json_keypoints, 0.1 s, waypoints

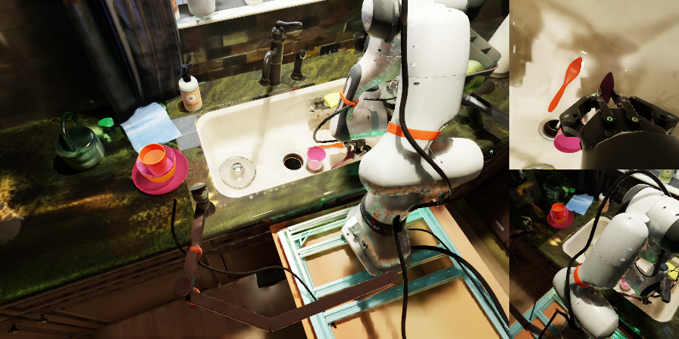R 329 -129 -156, -9 -9 -99, -90 -41 12, 29. Camera -244 431 825, 52 -13 -84, -25 -97 0
{"arm": {"points": [339.6, -118.1, -36.7, 351.4, -119.0, -158.6, 306.8, -139.3, -152.8]}}

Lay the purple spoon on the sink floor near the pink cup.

{"arm": {"points": [342.0, -120.8, -56.3, 343.3, -127.1, -176.5, 324.9, -135.7, -174.6]}}
